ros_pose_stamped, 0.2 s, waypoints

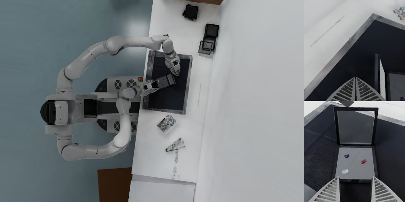R 528 179 30, 63 23 -74, 35 -93 1, 53. L 685 260 84, 30 -55 -78, -89 -46 -1, 0. Camera 495 112 2003, 0 -3 -100, 100 1 0
right_pose: {position: {x: 0.5278, y: 0.1794, z: 0.0299}, orientation: {x: -0.918, y: -0.170, z: -0.352, w: 0.060}}
right_gripper: {position: 0.0531}
left_pose: {position: {x: 0.6849, y: 0.2603, z: 0.0839}, orientation: {x: 0.807, y: -0.490, z: 0.284, w: 0.166}}
left_gripper: {position: 0.0000}

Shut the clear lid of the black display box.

right_pose: {position: {x: 0.5294, y: 0.1812, z: 0.0291}, orientation: {x: -0.917, y: -0.169, z: -0.355, w: 0.062}}
right_gripper: {position: 0.0551}
left_pose: {position: {x: 0.6859, y: 0.2542, z: 0.0807}, orientation: {x: 0.808, y: -0.489, z: 0.282, w: 0.166}}
